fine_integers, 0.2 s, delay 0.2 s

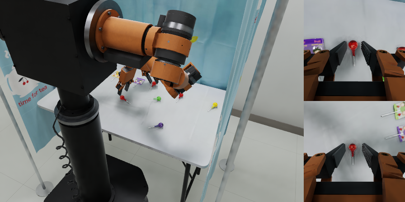R 420 62 60, 10 33 -94, 96 -27 1, 43. L 624 -34 30, 28 -26 -92, -9 -97 24, 37. Camera -544 -562 902, 71 33 -63, 43 -90 1
42037,6168,5965,-23166,-17607,-4177,4341,62388,-3379,3019,28540,-830,4272,3691

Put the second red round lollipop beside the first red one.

41758,6459,2448,-23122,-17689,-4132,4554,62383,-3382,3022,28542,-836,4271,3790
